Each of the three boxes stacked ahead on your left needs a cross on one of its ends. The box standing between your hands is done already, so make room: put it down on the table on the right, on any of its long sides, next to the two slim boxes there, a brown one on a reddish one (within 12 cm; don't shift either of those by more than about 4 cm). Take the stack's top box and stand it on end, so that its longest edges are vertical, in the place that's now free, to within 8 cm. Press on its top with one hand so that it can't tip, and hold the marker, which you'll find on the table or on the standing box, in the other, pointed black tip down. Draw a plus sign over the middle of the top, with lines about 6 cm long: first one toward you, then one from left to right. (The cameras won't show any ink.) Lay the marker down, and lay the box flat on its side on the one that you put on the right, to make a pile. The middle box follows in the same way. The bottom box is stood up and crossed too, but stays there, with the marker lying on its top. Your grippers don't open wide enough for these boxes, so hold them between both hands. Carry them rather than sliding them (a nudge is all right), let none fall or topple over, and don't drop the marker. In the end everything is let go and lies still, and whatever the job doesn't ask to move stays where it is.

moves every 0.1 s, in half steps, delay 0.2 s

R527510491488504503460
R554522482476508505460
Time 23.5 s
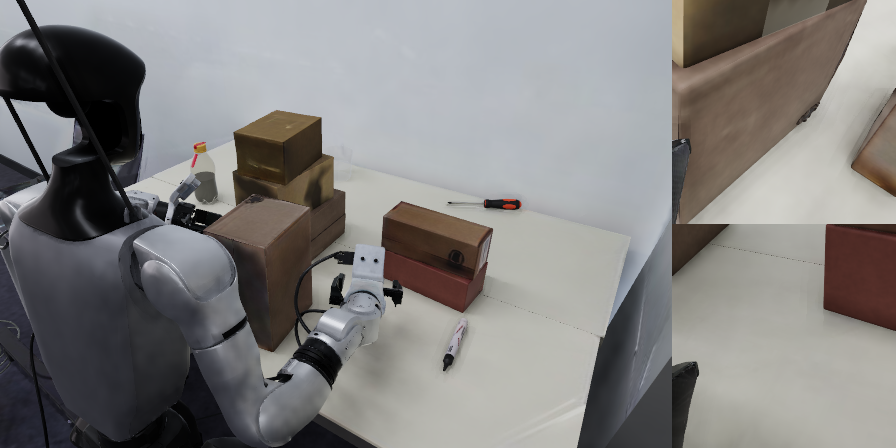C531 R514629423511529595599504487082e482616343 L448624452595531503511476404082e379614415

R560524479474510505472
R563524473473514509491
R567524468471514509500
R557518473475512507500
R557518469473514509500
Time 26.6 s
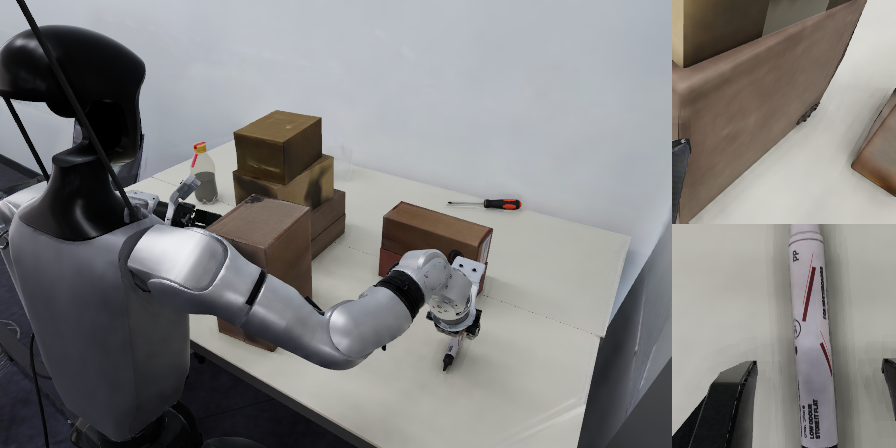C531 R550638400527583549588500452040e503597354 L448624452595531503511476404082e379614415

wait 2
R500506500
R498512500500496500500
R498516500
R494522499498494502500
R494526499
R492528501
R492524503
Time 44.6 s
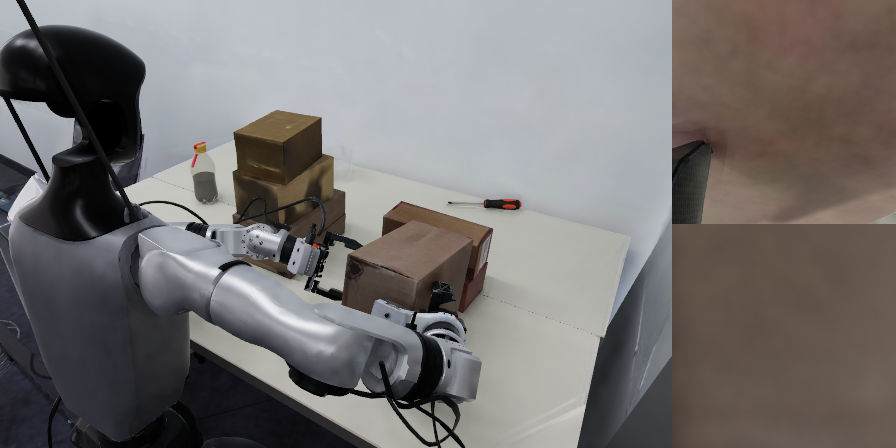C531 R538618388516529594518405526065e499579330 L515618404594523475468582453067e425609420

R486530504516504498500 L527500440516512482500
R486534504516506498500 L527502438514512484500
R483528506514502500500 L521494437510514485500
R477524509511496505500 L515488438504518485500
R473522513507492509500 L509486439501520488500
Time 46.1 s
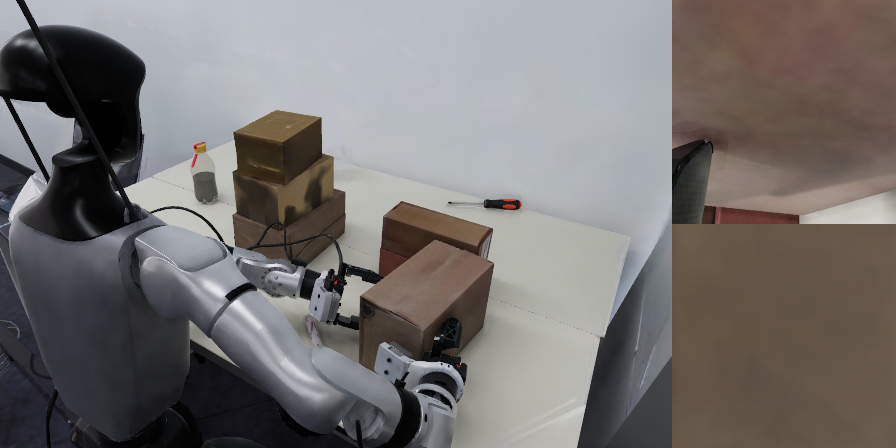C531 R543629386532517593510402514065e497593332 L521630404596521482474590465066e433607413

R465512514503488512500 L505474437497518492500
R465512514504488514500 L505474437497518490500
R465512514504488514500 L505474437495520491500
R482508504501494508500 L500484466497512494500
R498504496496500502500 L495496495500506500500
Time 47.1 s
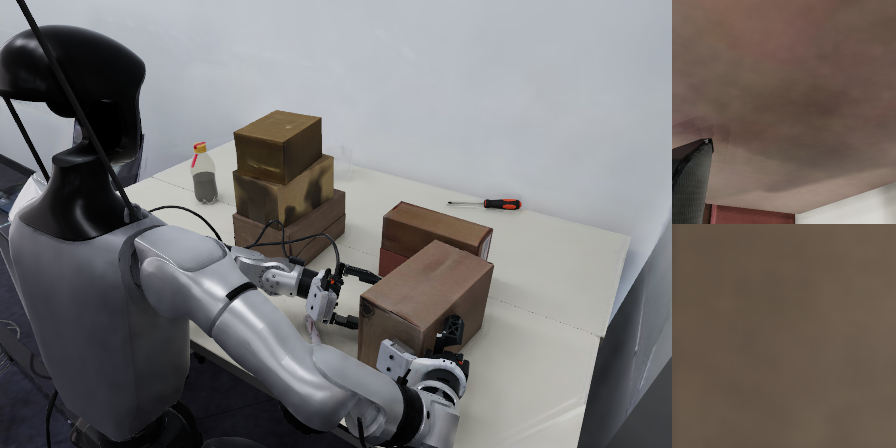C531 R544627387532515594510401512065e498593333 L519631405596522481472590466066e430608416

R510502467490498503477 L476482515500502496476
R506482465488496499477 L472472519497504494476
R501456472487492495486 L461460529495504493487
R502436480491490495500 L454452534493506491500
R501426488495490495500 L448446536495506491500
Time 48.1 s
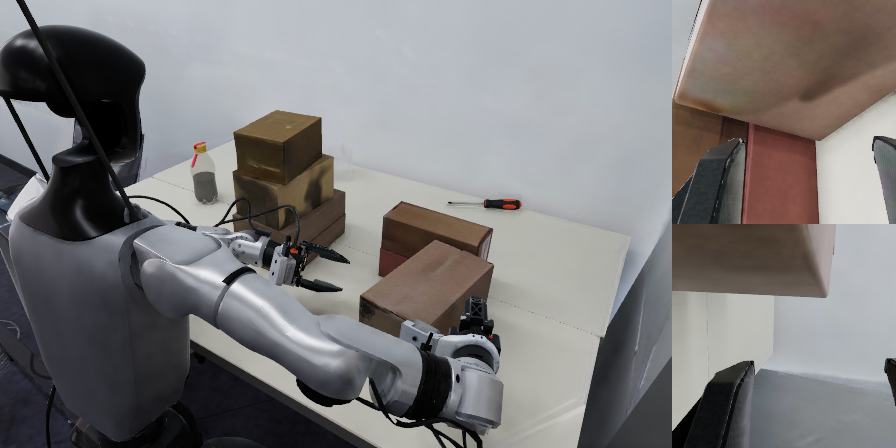C531 R548609382525517595502401517042e501582334 L502623419596520478473589464043e412609427

R493476509498494498500 L464452518499500492500
R490476517500492498500 L455452525501498492500
R491466525500490496500 L440448537503496494500
R494478515498494498500 L460454523501500492500
R490484519498494498500 L460452521501500492500
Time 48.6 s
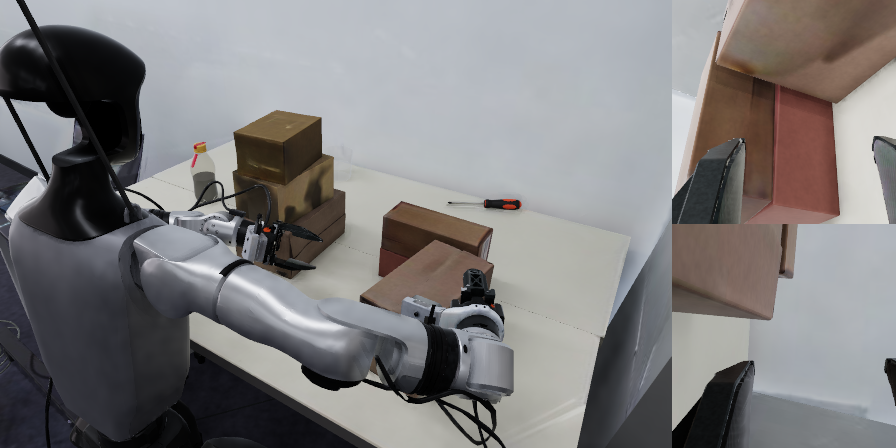C531 R546600386517515597497401516042e502577334 L489615426596518479475590464043e399606431

R487486528498492498500 L453454526501496494500
R485480540500490496500 L438448535505494495500
R491488527500494498500 L460456521503496494500
R487490530500494498500 L458454523505496493500
R484490538500492498500 L451454526505494493500
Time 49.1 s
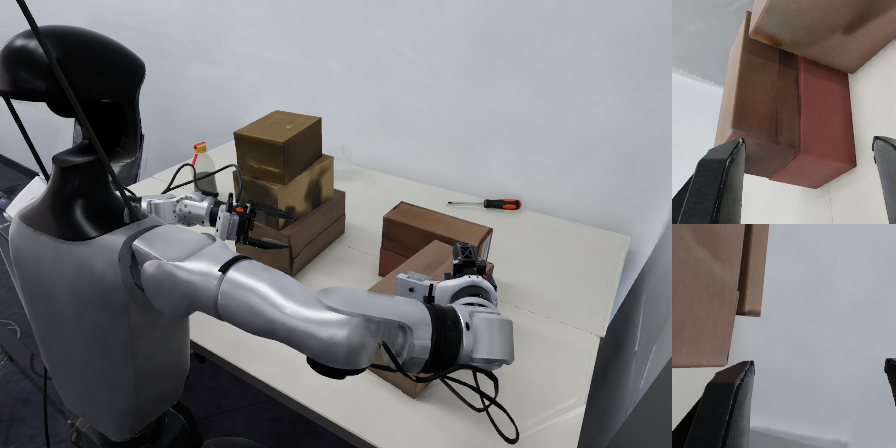C531 R543595393510514599494401514042e502575335 L479609431597517481477591464043e388602432

R478488551502490498500 L436448538507492495500
R486492534502494498500 L458456523505496493500
R482502538500494500500 L459454525505496493500
R477500549502492500500 L451454528505494495500
R469496564504490502500 L436450540510490497500
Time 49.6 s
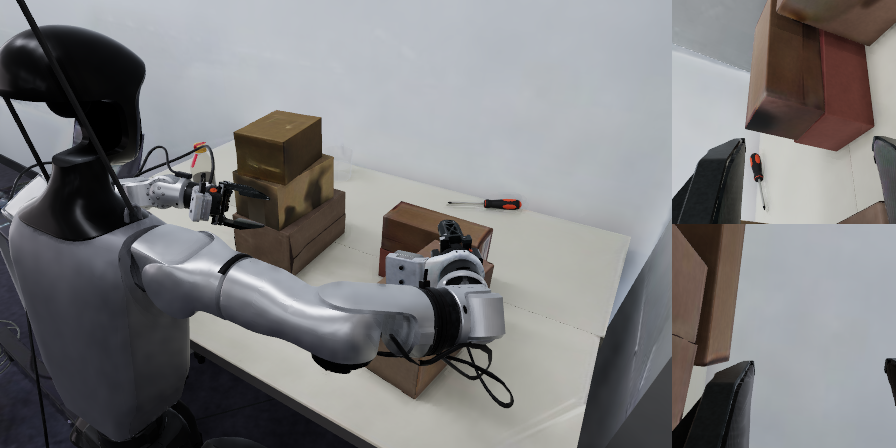C531 R539592402505512599491401512042e503575337 L469603436597517485479592466043e379596431

R481504541500494502500 L459456525507494493500
R477504545500494502500 L461456527507492493500
R470506554500492502500 L456456533507490493500
R460502569502488504500 L443452545510486497500
R473506545500492502500 L463458532507492493500
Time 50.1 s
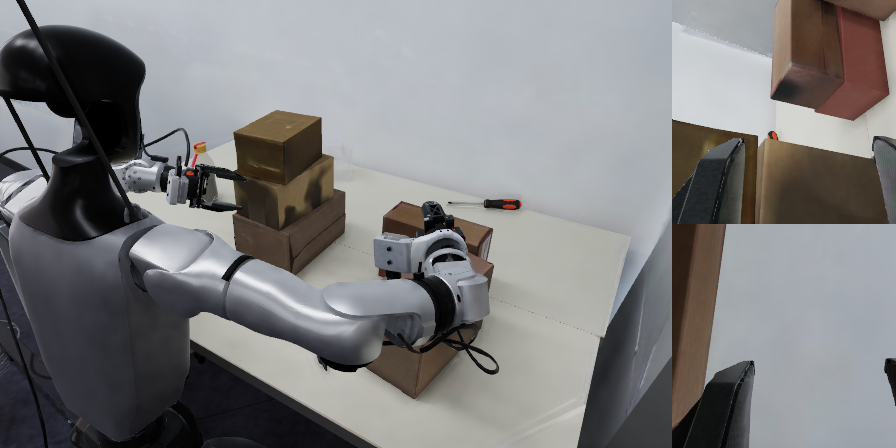C531 R532590416496507600489401507042e504579340 L456596443598518492480593469043e371587427

R471508546500494502500 L470460534509490493500
R466508550498492502500 L468462538509488495500
R452504568500488504500 L459462547510484497500
R467506546498492502500 L472466535507490495500
R465510542498494502500 L480468537507490495500
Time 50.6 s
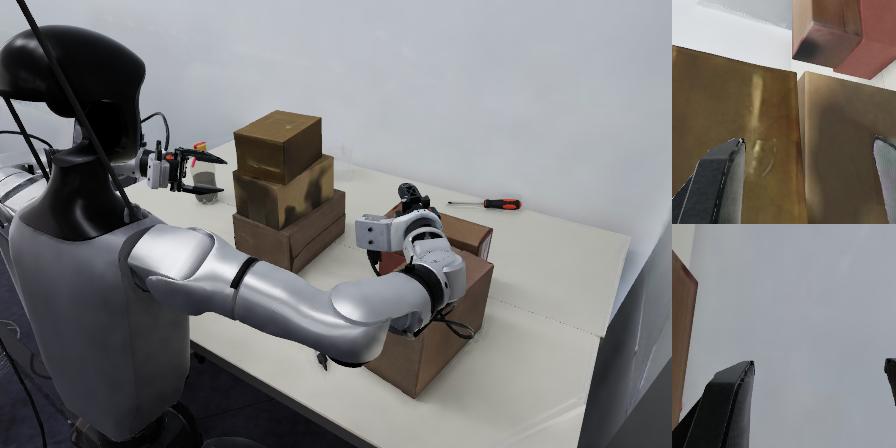C531 R525588427489504599490401503042e505583345 L449591449598518499482594472043e367581425

R457506547498494502500 L483470542508486497500
R443502563502490504500 L478470551510484499500
R461504545500494502500 L485476540508486499500
R460504541498494502500 L491480541508486499500
R451502544498494502500 L495480545508486499500
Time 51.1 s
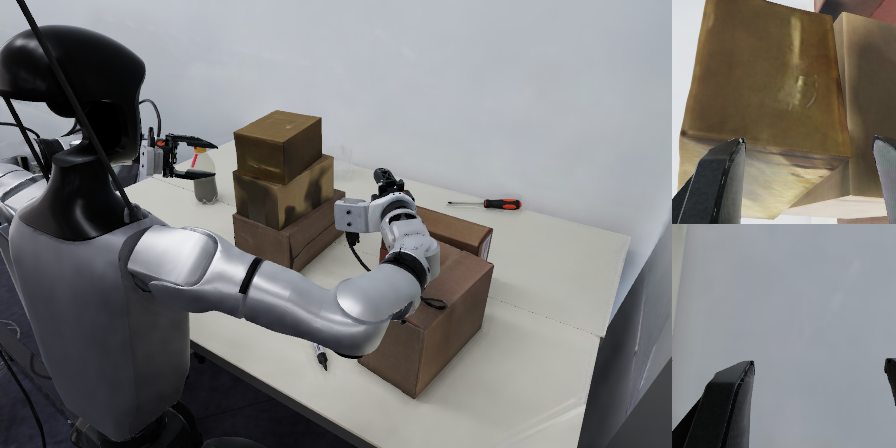C531 R516588438483502598492400501042e506587352 L445587455598517506485595474043e367578424

R434498556500490504500 L496480555508482499500
R454502540498494502500 L495490543506486501500
R454502538498494502500 L501496544506484501500
R444498541498494504500 L508496549506482501500
R431496546498492504500 L512496555506480501500
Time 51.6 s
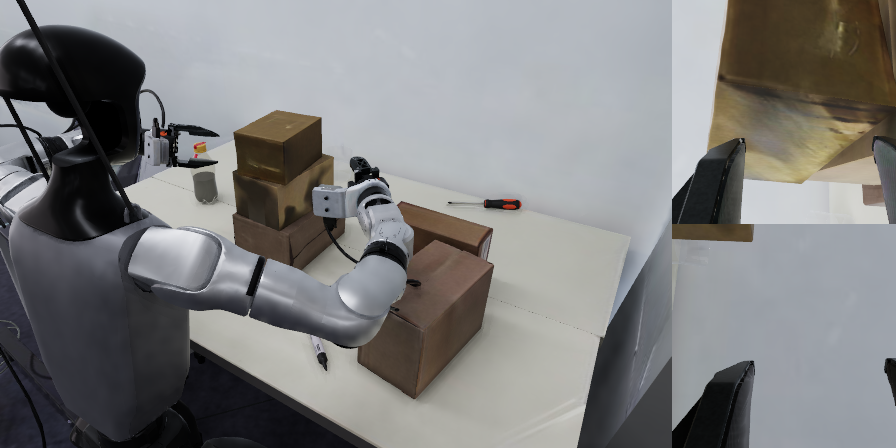C531 R507587446479502598494400501042e505590358 L446584462598516514487596476043e368580426

R450498534498494502500 L507500545504484502500
R457500527498496502500 L507502541504486502500
R461500525 L506500538504486502500
R458498523500496502500 L508498535504488502500
R466498520 L504498532504488502500
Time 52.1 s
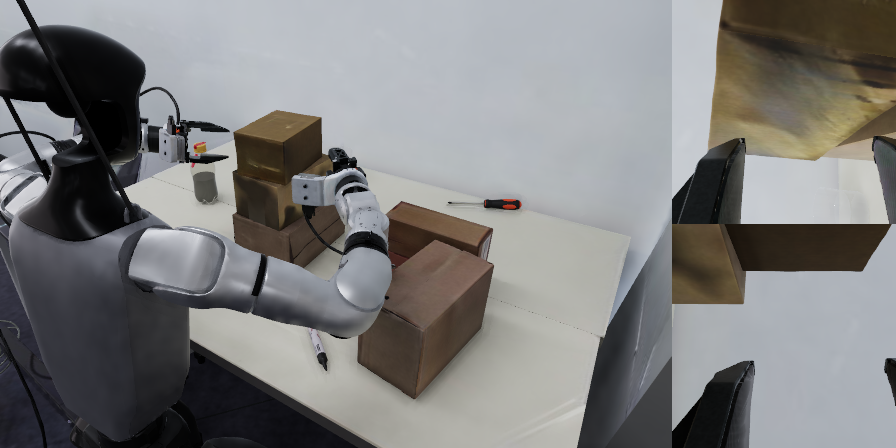C531 R496586454475501597498400500042e504592364 L450585469596516522489597477043e372584429

R470498516500496500500 L503498528504490502500
R473498513 L501496524504490502500
R479500508 L500494518504492500500
R481500508500496500500 L498494518504492500500
R479498508 L500492518504494500500
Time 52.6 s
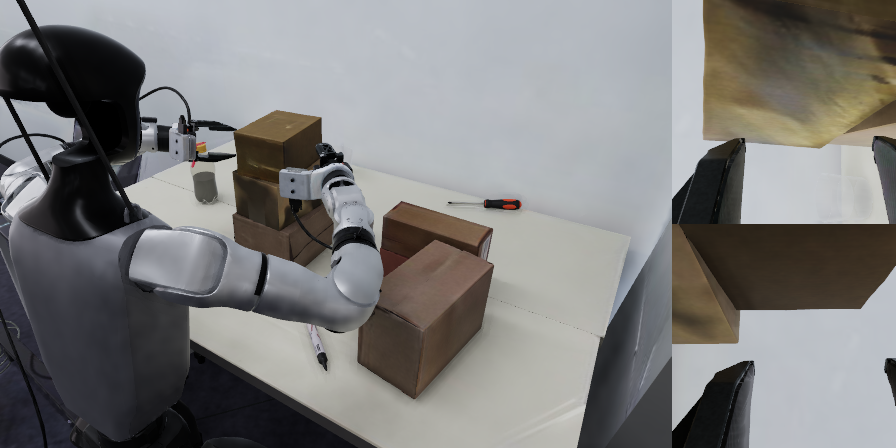C531 R491585457474500597499400500042e503593367 L452586473595517526489597477043e375586431

R475498511 L502490520504494500500
R479500510498498500500 L500492520504492500500
R481500506 L498494516504492500500
R486500504e493510507 L495492513504494498500
R488500501 L497488508
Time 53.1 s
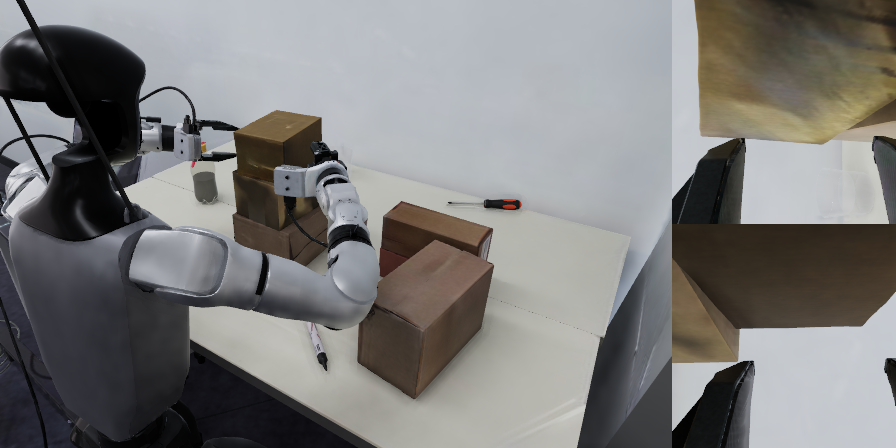C531 R489585459474501596500400501042e503594369 L453586475594518528489597477043e376586432

R492496501 L497490508
R494498501 L495490509
R494500501 L495490507
R492500501 L496490504
R494500501 L498494502
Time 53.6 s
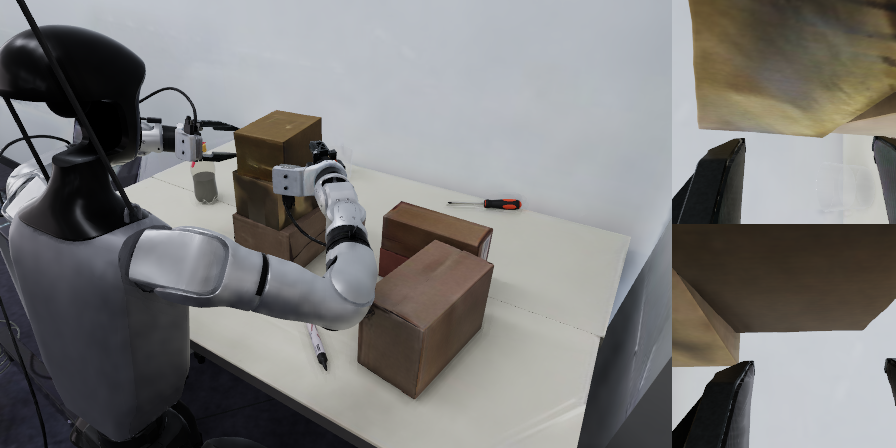C531 R489585459473501596500400501042e502594369 L453586475594517529490597478043e376587432

hold
hold
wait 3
R491498505 L511500495
R479498510 L521500492
R467498514502498500500 L532500484
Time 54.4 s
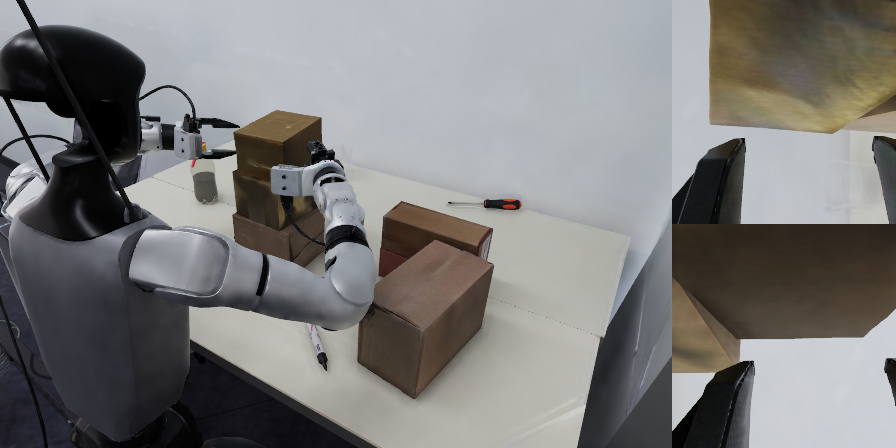C531 R488585459473501596500400501042e501595370 L453585476594516530490597479043e377587432

R461500515 L538502479498504502500
R457500509502492500500 L535504472498508500500
R454498503502488500500 L529504470500512500500
R462498500500488498500 L521504471500512500500
R456498499502486498500 L522502467500514500500
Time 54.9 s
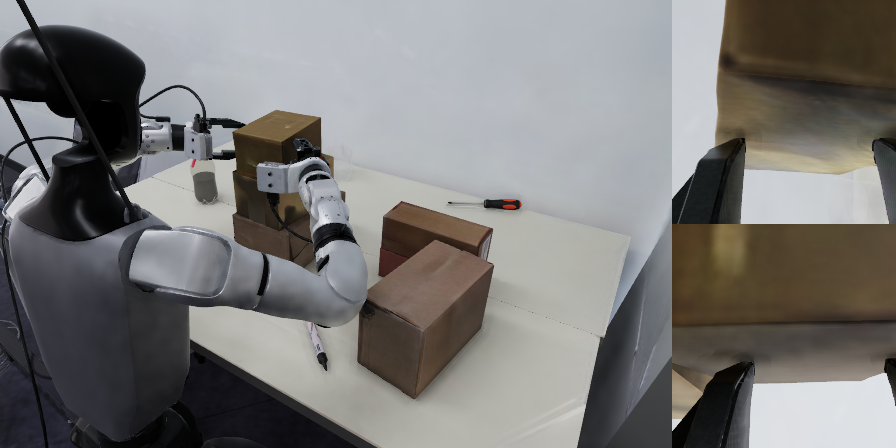C531 R481585461471500596501400500042e500596373 L458584473595515529491597479043e379588433

R451496498502482500500 L526502463500516498500
R451496496502482500500 L524500463500516498500
R451496496502482500500 L524500465500516498500
R451496494502482500500 L522500465500516498500
R451488494502482500500 L522492465500516498500
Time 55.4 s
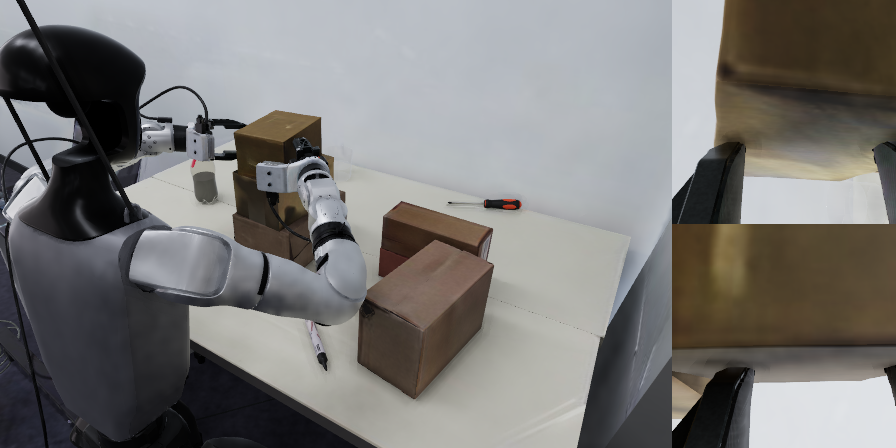C531 R481585462472500596500400500042e500596373 L459584473594515529491597479043e379588433

R451480494502482500500 L520486465500516498500
R451474494502482500500 L520478465500516498500
R451468494504480500500 L520472465500516498500
R451472494504480500500 L520476465502516496500
R451482492504480500500 L520486463502518496500
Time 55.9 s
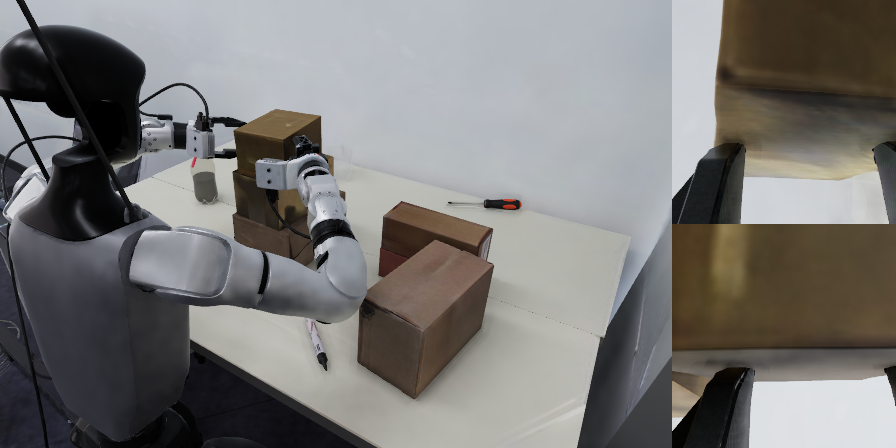C531 R481583462472501596500400501042e500595374 L459582473594516529490597478043e379587434

R451488492504482500500 L522492463500518496500
R451488492504482500500 L522492463500518496500
R451490492504482500500 L520494463500516496500
R451490492504480500500 L520494463502516496500
R451490492506480499500 L522494463502516496500
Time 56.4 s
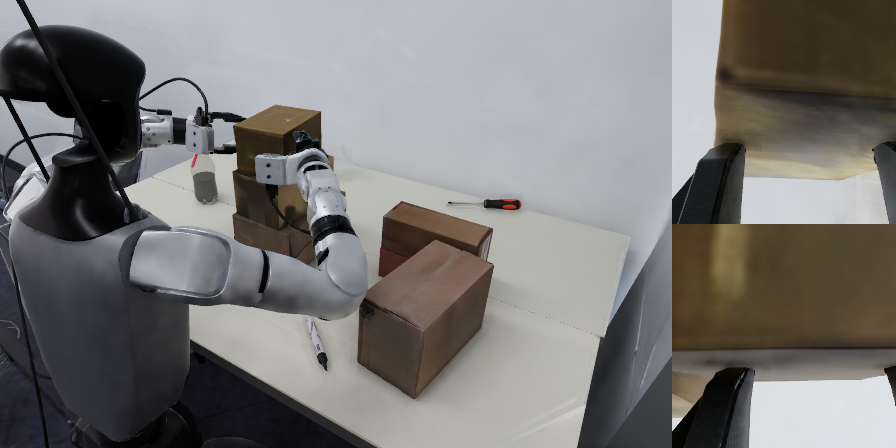C531 R481582462473501596500400502042e500595374 L459581473594516529490597478043e379587434

R451490492504480500500 L522494465502518496500
R451490492504480500500 L522494465502518496500
R450476484498478502500 L515480458496518500500
R447462474493476505500 L510466450490520503500
R439442445483472508500 L497444426479522507500
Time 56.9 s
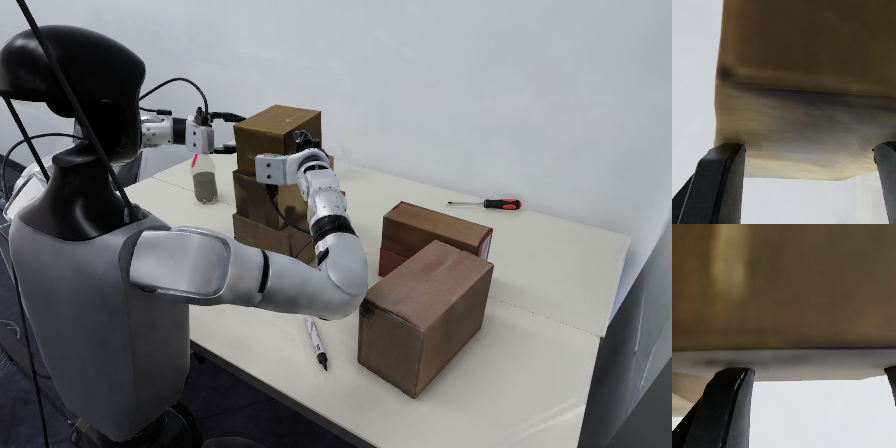C531 R481582462472502596500400502042e501593373 L459581472594517529489597478043e379585433

R435430423475470513500 L485434405469524510500
R433434411474470515500 L480438394467522510500
R439446412472474517500 L482448397465522510500
R450464431480478514500 L490466417473520507500
R454468431478478517500 L488472417471518509500
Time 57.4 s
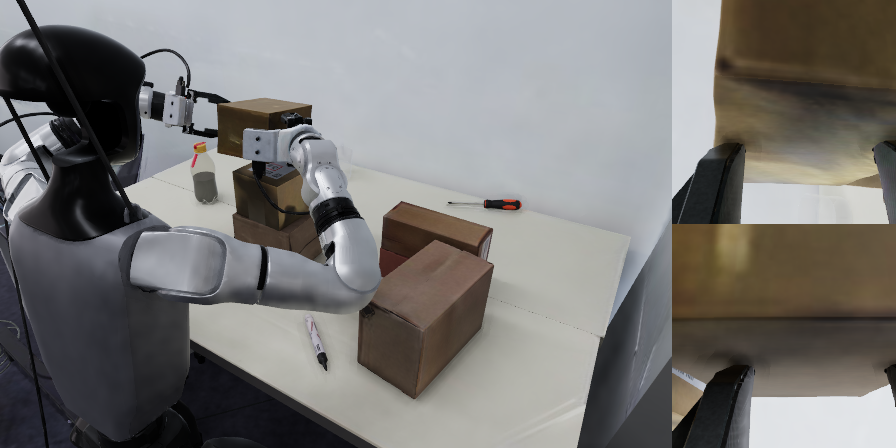C531 R475570449461516591509403521042e504588369 L453569460594530519480590461043e374577431

R453474425474478519500 L484476413467516512500
R459480440480480514500 L490482429477514507500
R463490442478482517500 L490494433473514509500
R465496438474482519500 L488500431469514512500
R466504429469482524500 L487506423462514517500
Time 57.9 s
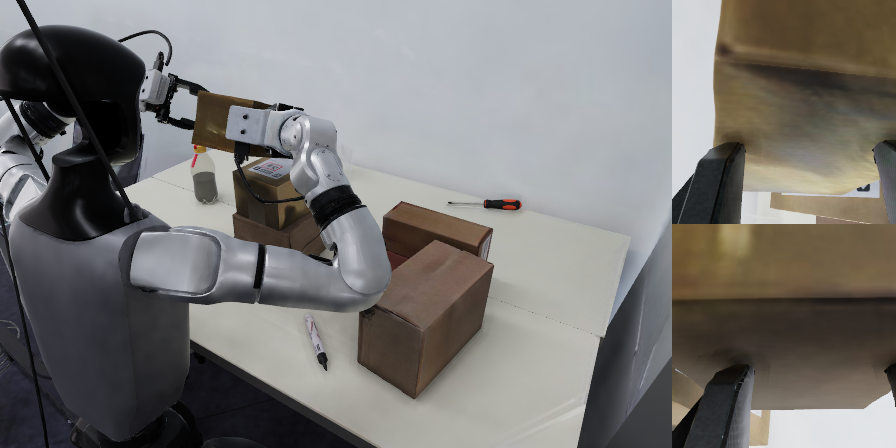C531 R471565437453525584518409538042e506583364 L449564448592539509472579446043e371570427

R468514433467484526500 L487516425458514517500
R473528441465486528500 L492530432456512517500
R475536444465486528500 L493538438456512517500
R480546452467488526500 L498548446458512517500
R483552458467490526500 L498556452458512517500
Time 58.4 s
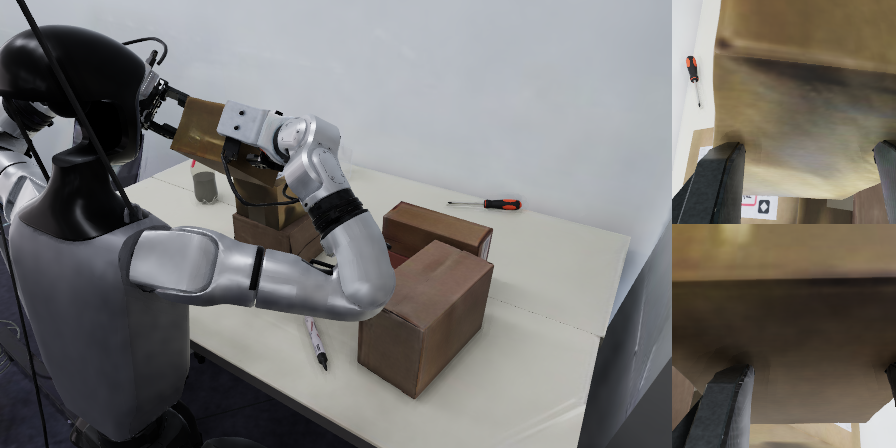C531 R467569424442535574531426560042e507583358 L446568435586551494461558428043e369568425

R486562465467492524500 L503566459458510517500
R489568471465492524500 L504572463455510515500
R492576481467494524500 L509580471455510515500
R492578487467494524500 L509582477457510513500
R493558493478496517500 L510558483471508507500
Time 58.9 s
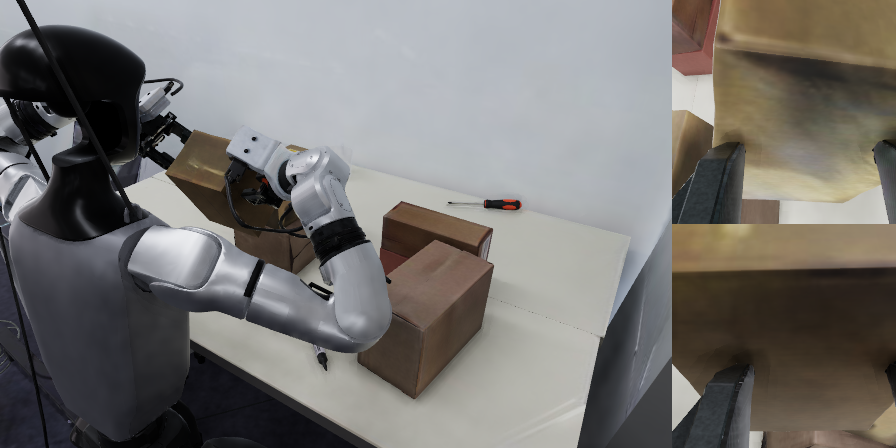C531 R466584417434542562542451577042e505589352 L445583429578558476453528416043e369570426

R492556497480494514500 L510558485473508507500
R492564499478496515500 L512564484471508507500
R492564499478496515500 L511564487471508507500
R492566503478494515500 L513566488470508505500
R491570505478494515500 L515568490468508504500
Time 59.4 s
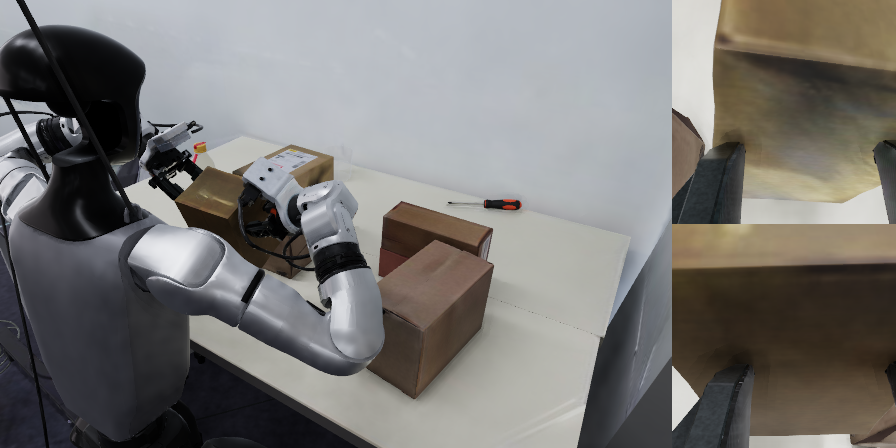C531 R467599416430547554547473584042e503594350 L446598428572559464452505413043e372577429

R491568505478494515500 L515566490470508503500
R489560505482494516500 L513556488474508503500
R487550506486494516500 L513546488476510501500
R487542506488494516500 L515538488478510499500
R486534504489494513500 L515530486482508498500
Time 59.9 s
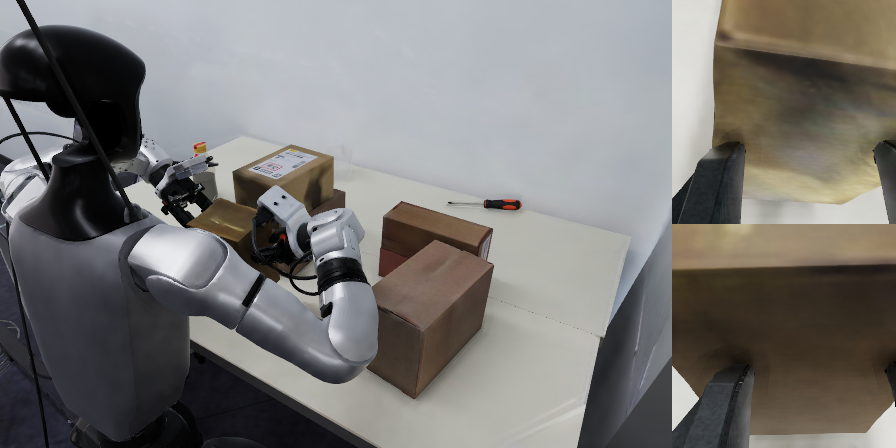C531 R469612417426549546548491587042e502598351 L447612430568556453453486413043e375585431

R484526504493494511500 L512522484483508496500
R482514502497494508500 L512512482489508495500
R482510500501494508500 L512508482493508493500
R482510500503494506500 L512506481495510493500
R482510500505494505500 L512508481495510493500
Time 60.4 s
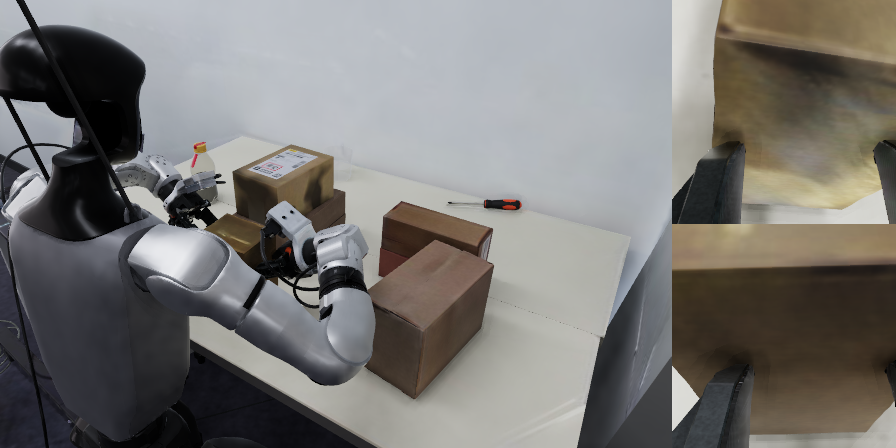C531 R469619418424549543549500587042e500601352 L448619430567554449453478415043e378590432

R480512500505494505500 L512510481495508493500
R480512500505494507500 L512510479495508491500
R480506500505494507500 L512504481495508491500
R482500500505494505500 L512498481497508490500
R480496500505494505500 L512494481497510492500
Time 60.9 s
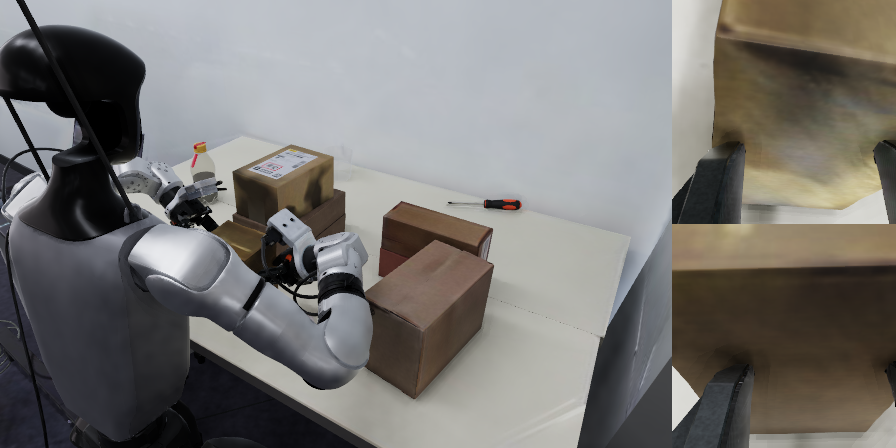C531 R469622418424549543549500587042e500602352 L448622430567554449453477415043e378591432

R480494500505494505500 L512492479495508493500
R480494500505494505500 L512492479495508493500
R480494500503494508500 L512490479495508493500
R480494500505494507500 L512490479495508493500
R480494500505494505500 L512490479495510493500
R480492500505494505500 L514490478495510491500
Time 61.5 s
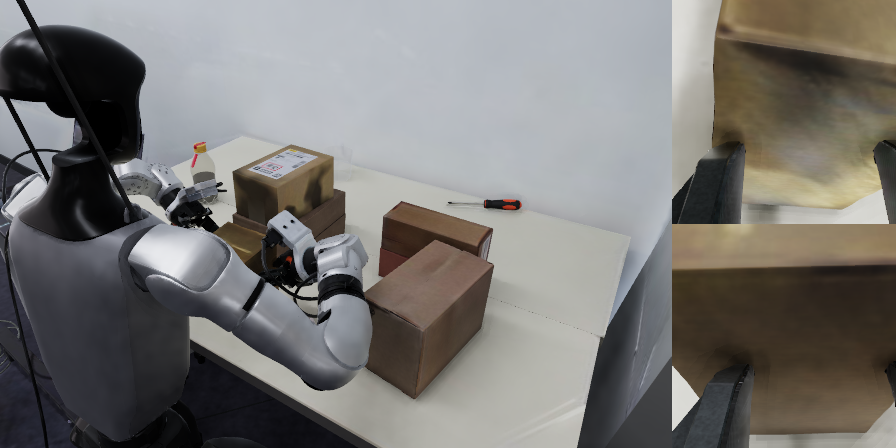C531 R469623418424549543549500587042e500602352 L448622430567554449453477415043e378592432

R480492500505494505500 L514490478495510491500
R482496500505494505500 L512494479495508493500
R480500500505494505500 L512498479495508493500
R480504500505494505500 L512500479495508493500
R480504500505494505500 L512502479497510490500
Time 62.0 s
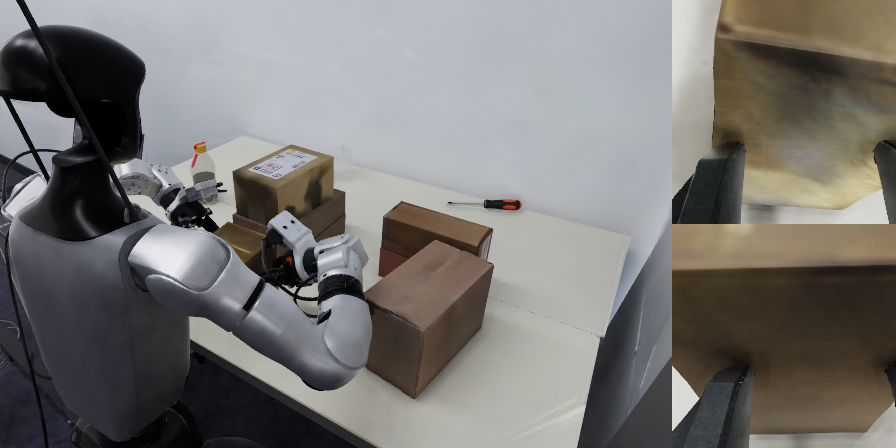C531 R469623418424549543549499587042e500602352 L448622430567554449453477415043e378592432

R482500500505494505500 L512498481497510490500
R482500498503494506500 L514498478495508493500
R482500498501494506500 L514496478495508493500
R482500498501494506500 L511494477495508493500
R482500498501496506500 L511494477495508493500
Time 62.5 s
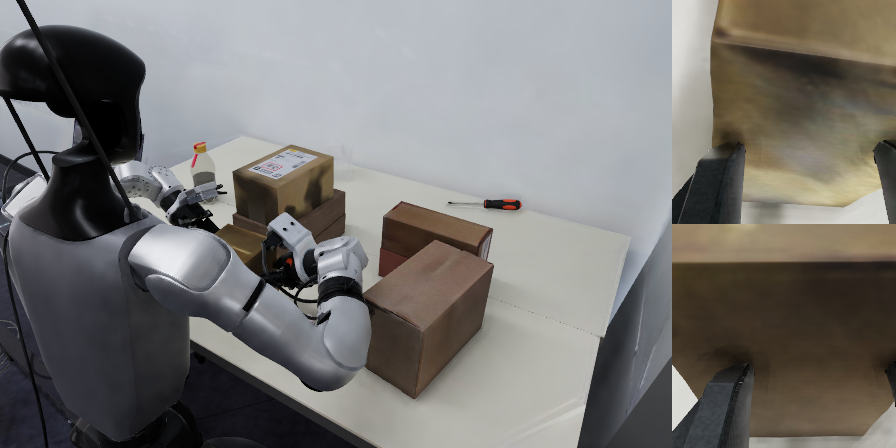C531 R469623418424549543548498588042e499602352 L448623431567554449453478415043e378592431

R480500498501496506500 L511494477495508493500
R480498498501496506500 L511494477495510493500
R480498498501496506500 L511494477495510493500
R494500497498500504500 L501496490496504498500
R508502497496502500500 L490498503496500502500
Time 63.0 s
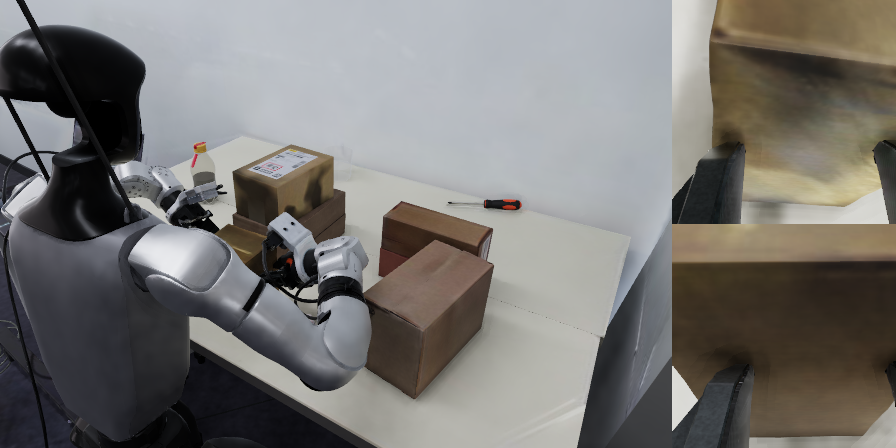C531 R469624418424549543548499587042e499602352 L448623431567554449453478415043e378592431

R513502492 L487498506
R521502490 L483498508
R524502485 L479498510
R526502483 L475500513
R519498476494508503500 L479490508502502498460
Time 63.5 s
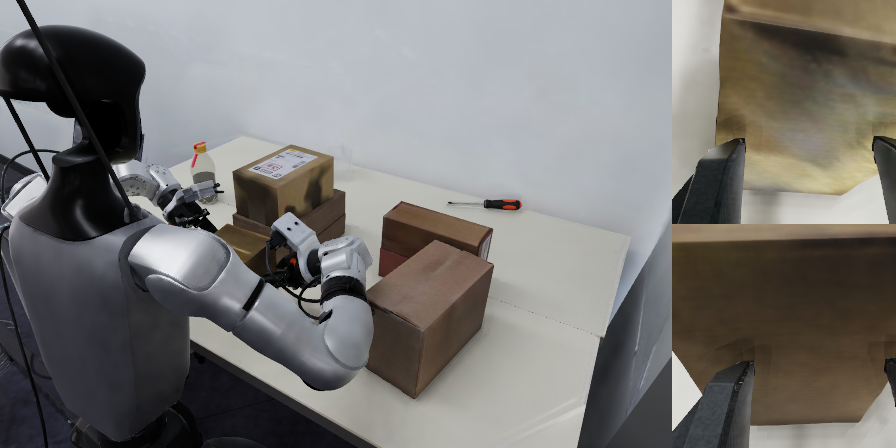C531 R472623417424550543549499587042e500601350 L444623432567554448453476415043e376591431

R511490473492516503500 L482480504504502498460
R504484463486528502500 L483462496505504495472
R503478459482534502500 L485450490505508491492
R505484459478538499500 L488446485507510489500
R506488465477538495500 L494448483507510487500
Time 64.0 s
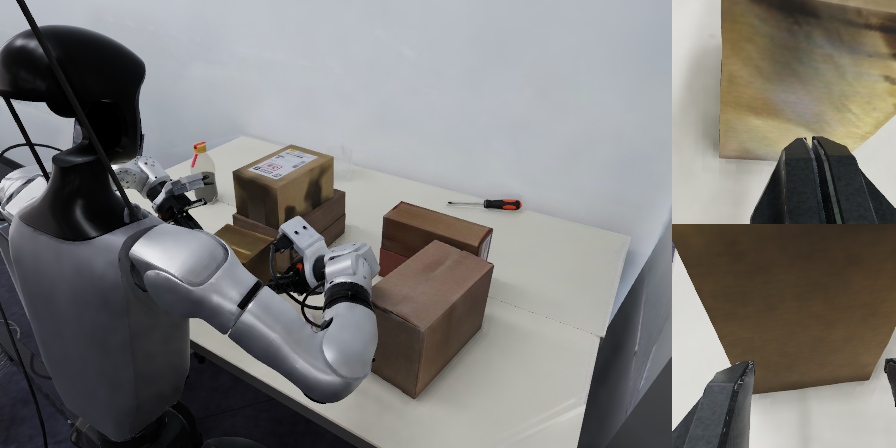C531 R475622411431553550561505579042e500598344 L440618434567555450452481414000e373587429

R509500473475538491500 L500454480507510487500
R513510476472536487500 L506458479507508487500
R518524480470534485500 L511464477507508487500
R524534477468532484500 L513470474507508487500
R528542479465530480500 L517476474505508487500
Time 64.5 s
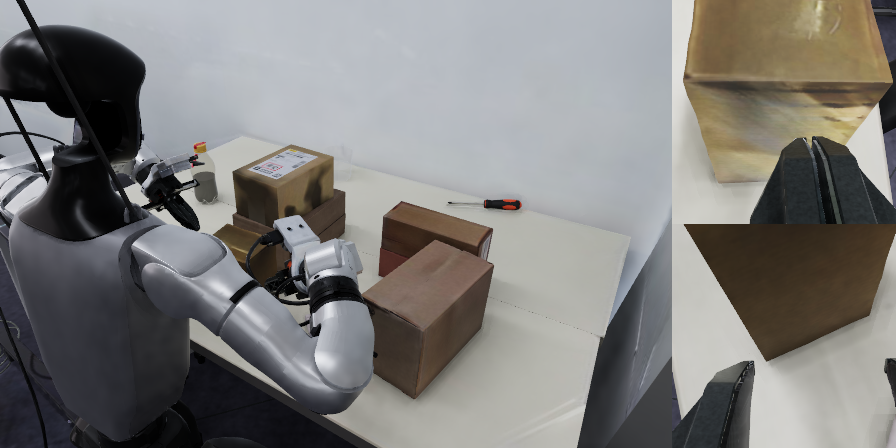C531 R478621406453568556582510556042e500593339 L440608430569553450446492416000e370583428

R532548478463528478500 L517480474505506487500
R532556478463526480500 L519486474505506487500
R531560474464522482500e509498525 L519490474505504489500
R529552474470518485500e508490515 L518494478503504492500
R524544477475512489500 L514498482501504494500
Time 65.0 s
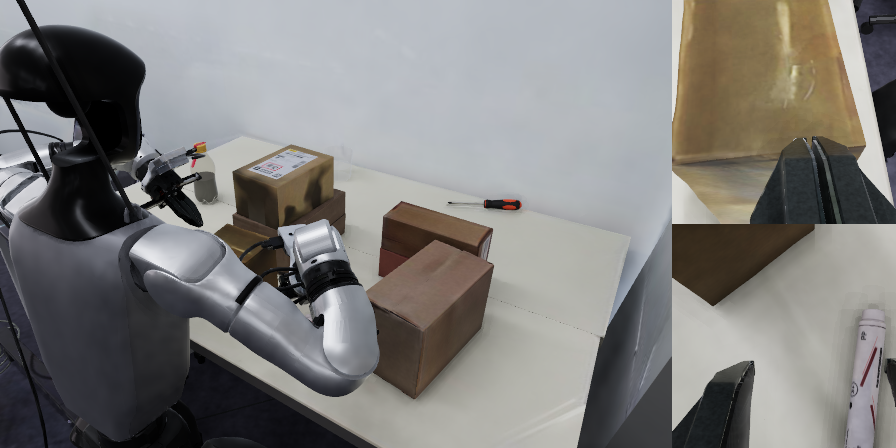C531 R485629404475584548592505539042e502594344 L444604425571550450442501418000e370582428

R516536482481510492500 L511500487
R516530486483508492500 L509502489500502496500
R513526486485508494500e507488505 L507504489
R513524486487506493500e508480503 L505504491500502496500
R511524487487506495500 L505504491
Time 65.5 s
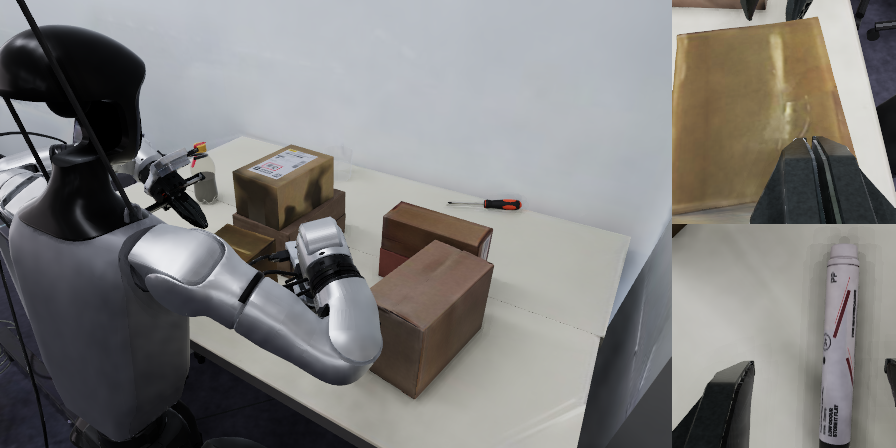C531 R489634403485590541594501533042e503594347 L446604423572548450441504419000e371583428

R509524489488506497500 L505504491
R511520489490506497500 L505502491500502498500
R505516487492504499500e504486500 L503504494
R503512492494502499500e504484498 L502504496
R499510492 L502504498
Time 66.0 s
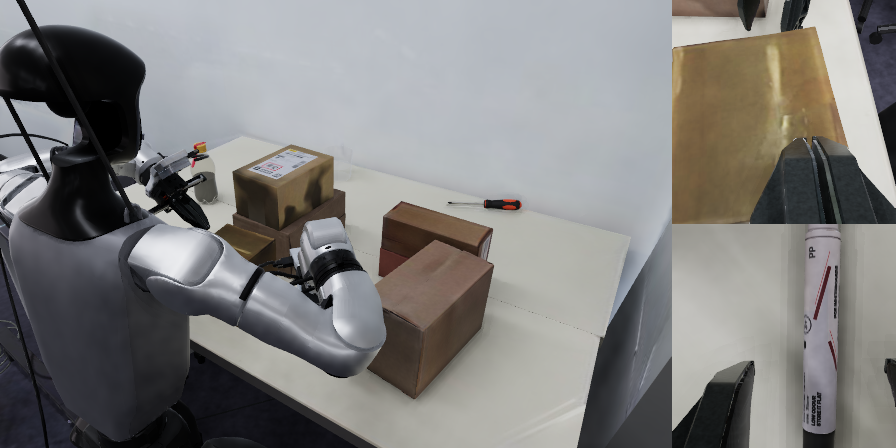C531 R491636402489592537595499530042e504592348 L447604422572548450441506420000e371584428

R499510492 L500504498
R501508492 L500504498
R501506492 L500504498
R501506494
R501504494
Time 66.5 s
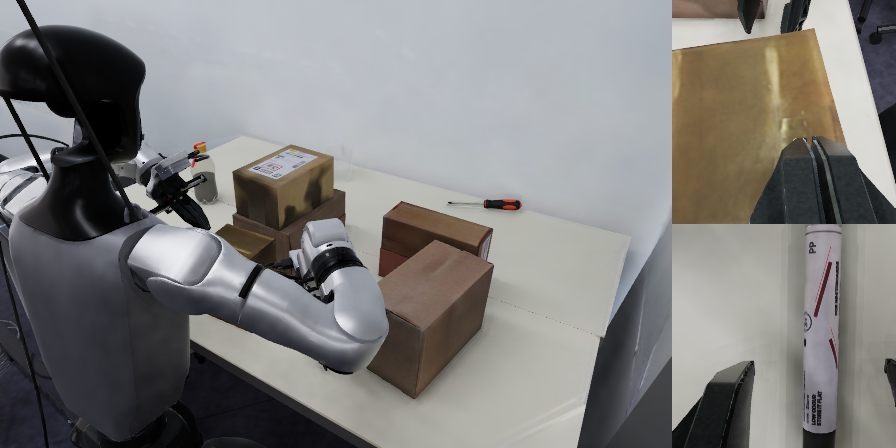C531 R491637401489593536595499530042e505590348 L447604422572547450441506420000e371584428

R502502496
hold
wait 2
R502506502
R504510504
R507514507500502500500
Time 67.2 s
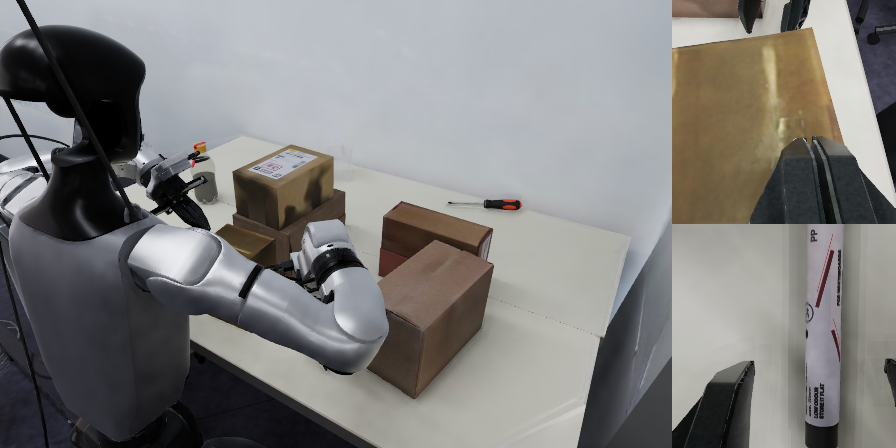C531 R491638400489593535595500530042e505590348 L447604421572547449440505420000e371584428

R507516507
R505514507e504488502
R503512508e504486500
R500514504
R494516503
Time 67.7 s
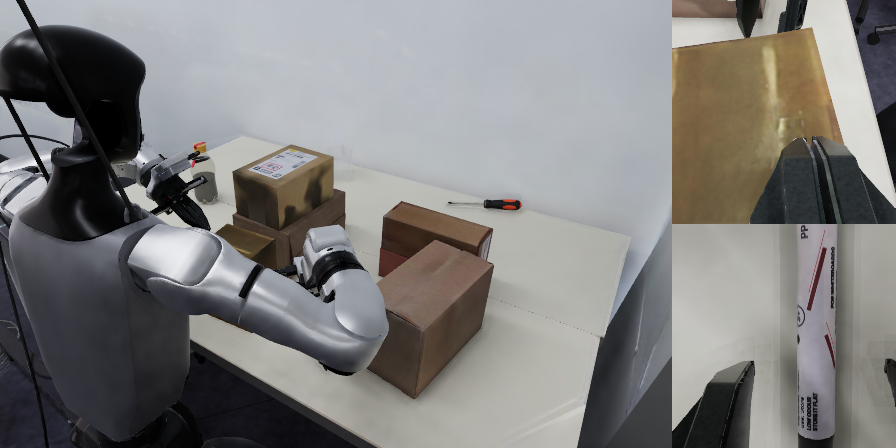C531 R492641401489593534596500529042e505590348 L447604421572547449440505420000e371584428

R498516502
R498516504
R498512504
R498510504
R498510504
